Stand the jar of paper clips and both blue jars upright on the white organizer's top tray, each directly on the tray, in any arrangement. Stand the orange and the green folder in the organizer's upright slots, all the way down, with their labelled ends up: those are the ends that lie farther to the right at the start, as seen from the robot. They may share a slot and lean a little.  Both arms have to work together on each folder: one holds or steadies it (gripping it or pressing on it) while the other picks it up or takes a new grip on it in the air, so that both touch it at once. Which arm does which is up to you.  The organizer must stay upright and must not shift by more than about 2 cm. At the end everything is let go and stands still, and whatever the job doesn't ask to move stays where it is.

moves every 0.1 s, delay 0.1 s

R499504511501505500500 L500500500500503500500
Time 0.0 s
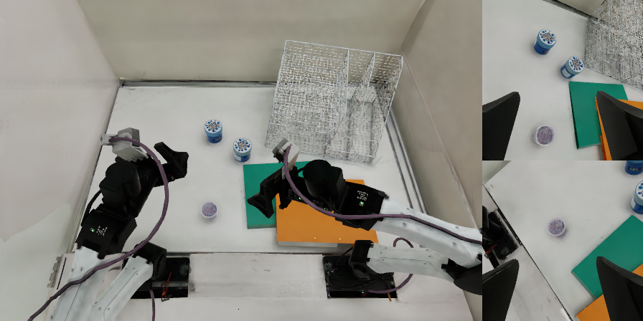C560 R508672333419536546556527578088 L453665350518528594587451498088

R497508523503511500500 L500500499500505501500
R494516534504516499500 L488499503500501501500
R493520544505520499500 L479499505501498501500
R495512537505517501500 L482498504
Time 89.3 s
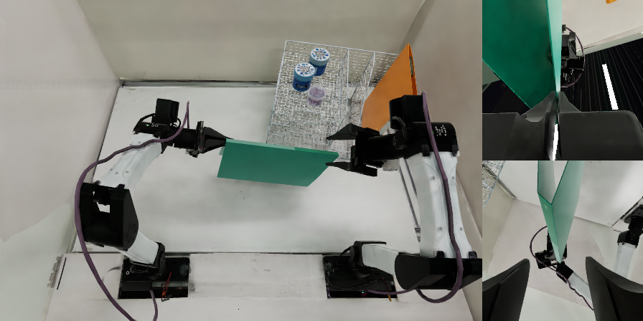C560 R557663352449579534491534407064 L494667360597524498509468594002

hold
hold
hold
R500506511503501499500
R499511521507503499500
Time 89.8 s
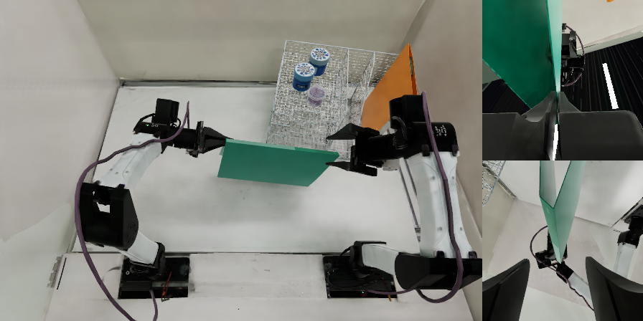C560 R557663352449579535491535407064 L494667360597524498510468594002

R495523525507503499500
R491533524505503499500
R489538521503502499500
R488540519501503500500
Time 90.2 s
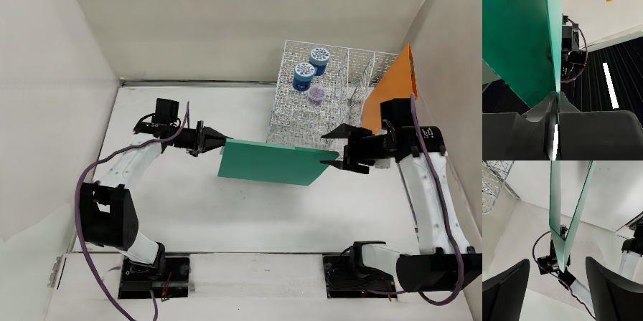C560 R554670358449577537490538408064 L494667361597524499509467594002

R492530515501503499500
R492526513
R491523512501502499500
R490521507499501500500
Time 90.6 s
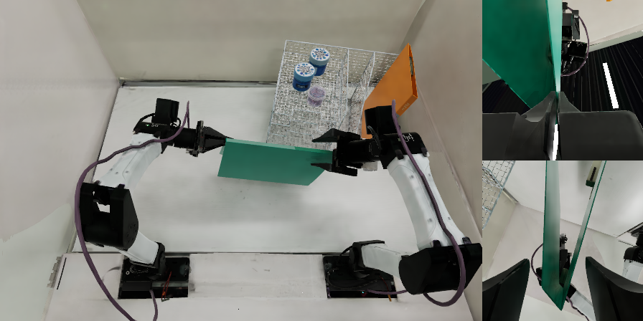C560 R550680361448577538490538408064 L494667361597524499509467594002

R490517502497500501500
R494510501498500500492
R497508500498500500492
R498509499498501500494
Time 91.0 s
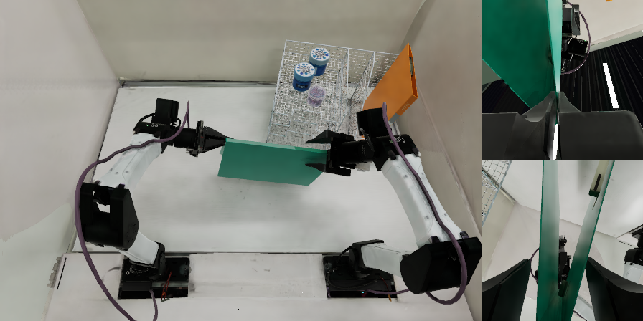C560 R548682362447576537491538408057 L494667361597524499509467594002

R499509499
R499509498
R499509498
R500508498498500499493
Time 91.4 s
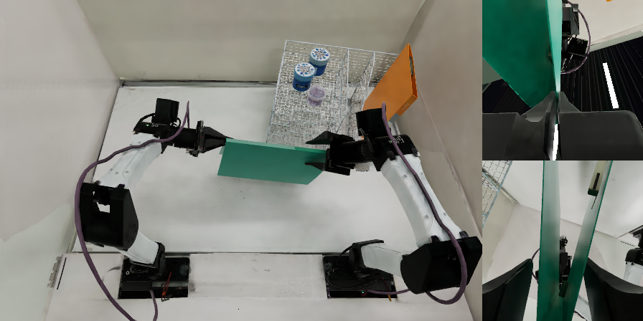C560 R548683362447577537490537408056 L494667361597524499509467594002

R500505498499500499493
R500502499499500499494
hold
hold
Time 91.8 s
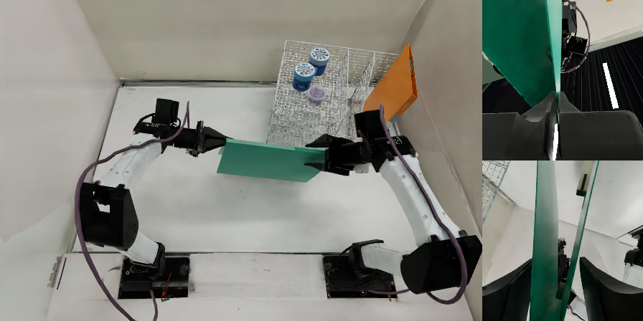C560 R548684362448577536490536407050 L494667361597524499509467594002

hold
R500500499500500500460
R500500499500500500460
R500500499500500500462
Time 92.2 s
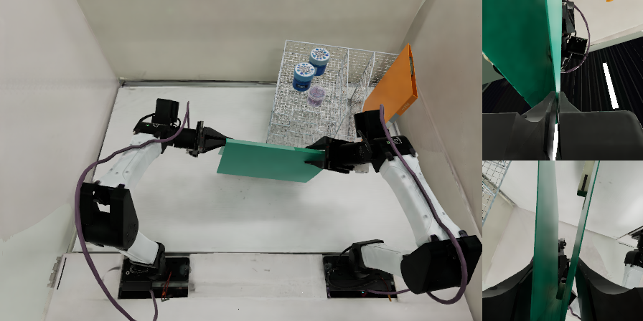C560 R548684362448578536490536407026 L494667361597524499509467594002

R500499500500499500486
R500499499500499500486
R500499499500499500486
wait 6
L498498501500499501514
L496495502500499501512
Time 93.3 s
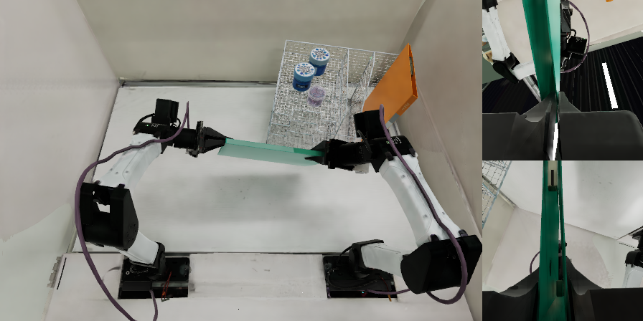C560 R548685362448578536489536407015 L494667361597523499509468594003

L490498501498497501514
R499495503 L485500499496495501500
R499494504503501501490 L475495500498491501513
R499493504503501501490 L468491499498489500511
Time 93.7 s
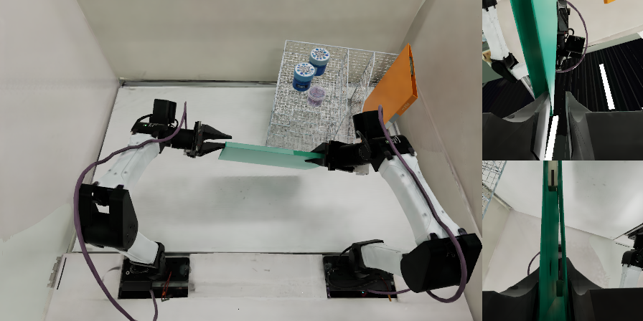C560 R548686361449579533491534406015 L492666361597524501507469595018

R503487499505499499490 L461489500498487500537
R507481495507497497490 L459490501498487500530
R509477492508497495490 L463493501498488500521
R513470487511495493490 L463495502498488500523
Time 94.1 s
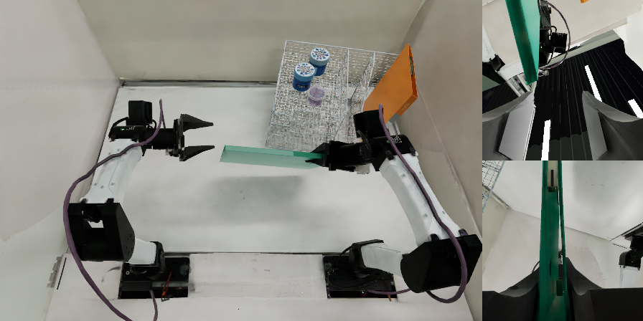C560 R548684360449579533494536407015 L479661362596523516492467594056

R517468483513495490490 L462494503499487501522
R521464480515494487490 L467495504499489501525
R523462478517494485490 L474496505499492501511
R519471482513495488490 L486497503500496501507
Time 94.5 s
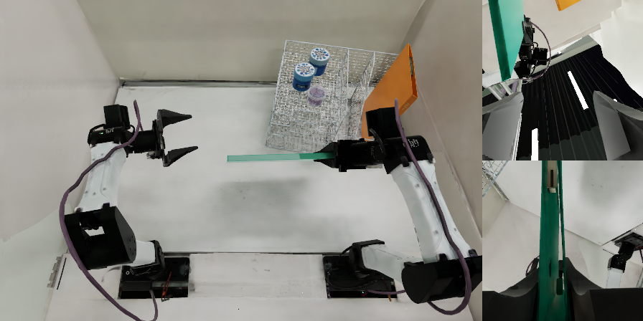C560 R552674356454579541504548412015 L467660364592524530478467592084

R520473482514496487490 L494498501
R522473482514497485490
R518478487512498487490
R521472488515499486490
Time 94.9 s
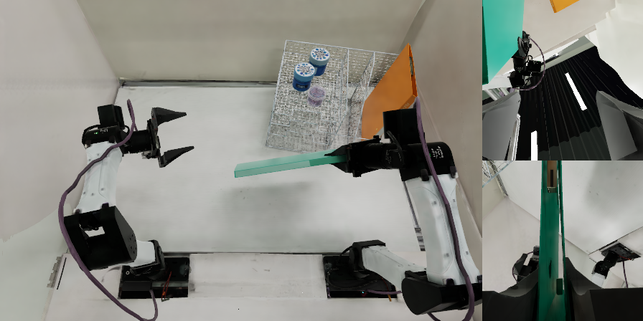C560 R558665350460577550516559421015 L465659365592524532477466591088

R523471487516499484490
R526467488518500481490
R528463488520500480490
R528463490520500479490 L499501502
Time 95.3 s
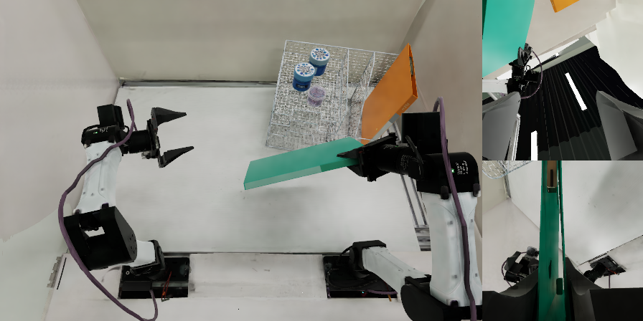C560 R564653344470572563530569434015 L465659364592524532477466591088

R529464492519501478490 L499502502
R527464497519501479490 L500502502
R525464501519502480490
R526463505519502480490
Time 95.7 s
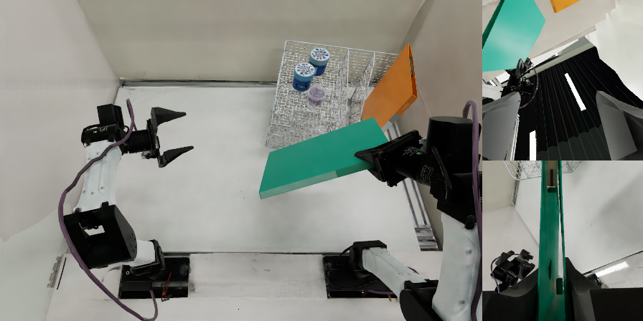C560 R570642340481563575544574450015 L465659365592524532477467592088

R526460507520503479490
R527456509520503478490
R528455512520503477490
R528454515520503476490
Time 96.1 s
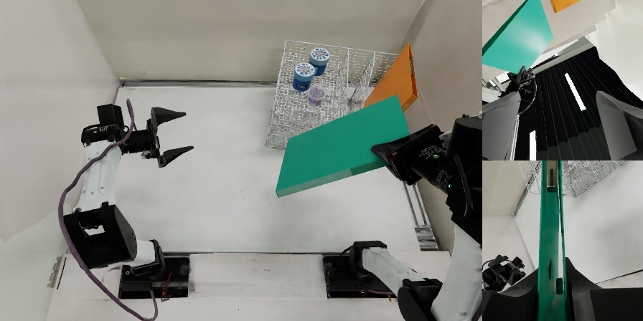C560 R575630338490551585559572464015 L465659365592524532477467592088

R529454518520503475490
R528454522519503474490
R528453525519503474490
R527450532519502473490
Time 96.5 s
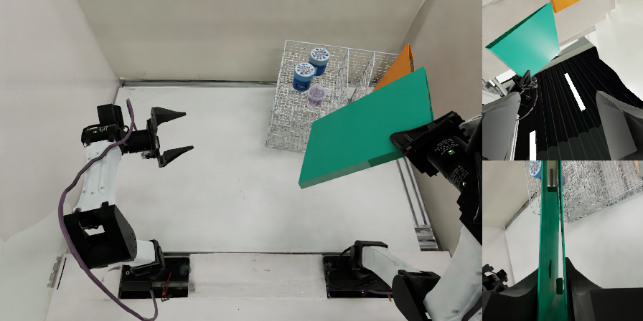C560 R581621340499542591572563472015 L465659365592524532477467592088

R528448537520502473490
R528450544519502473490
R527454549518502473490
R521460543516501478490
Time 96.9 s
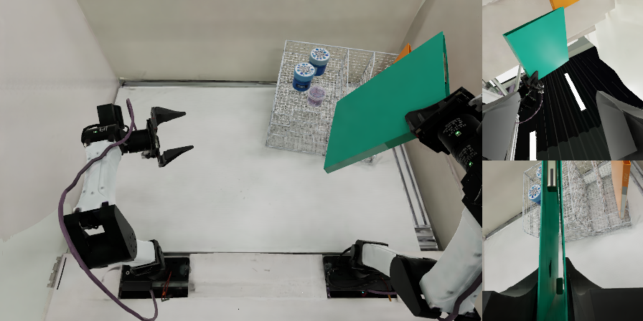C560 R587612350506532595587544480015 L465659365592524532477467591088

R520464545516502479490
R519465546516502480490
R519466551516503479490
R516469541515503483490
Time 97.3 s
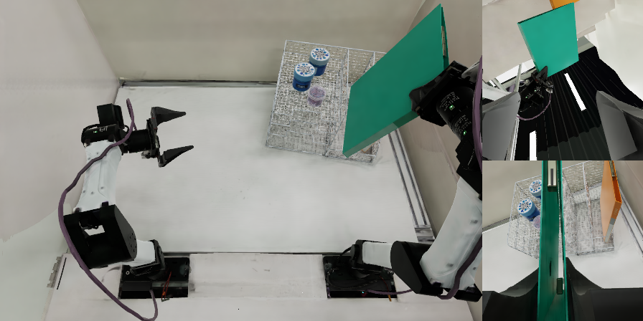C560 R591610361508529596594530483015 L465659365592524532477467591088

R515478545512504485490
R514485547510504487490
R514489552510504487490
R512489547510504489490
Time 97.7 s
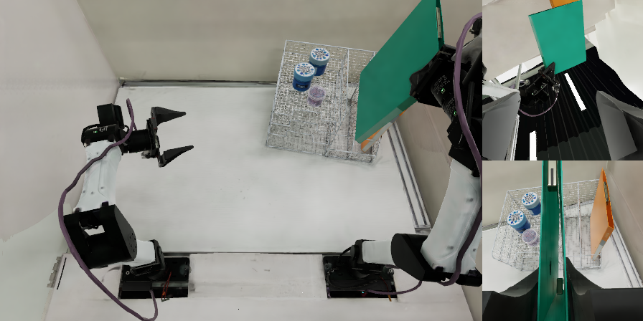C560 R593610373509525596598516486015 L465659365592524532477467591088

R511494545509504491490
R509497543508504492490
R509500545508504493490
R508498539508505495490
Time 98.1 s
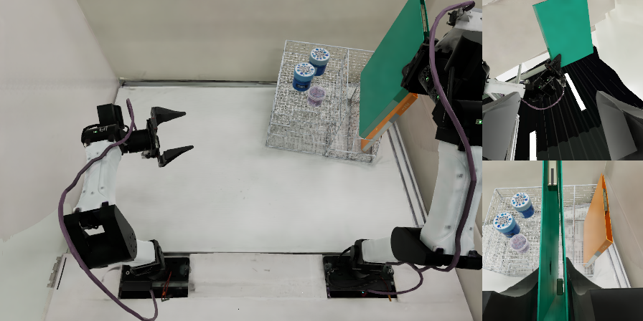C560 R594616384510528595599508487015 L465659365592524532477467591088

R508503540507505496490
R507505539506505496490
R506509541506505496490
R506505536506505497490
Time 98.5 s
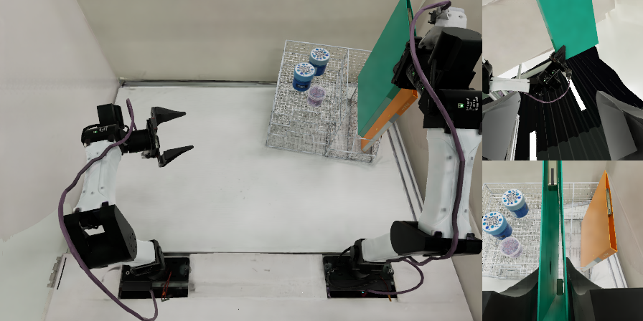C560 R594623392511532594599505487015 L465659365592524532477467591088

R506509536506506498490
R506511535505506498490
R505513535505506498490
R505510532505505499490
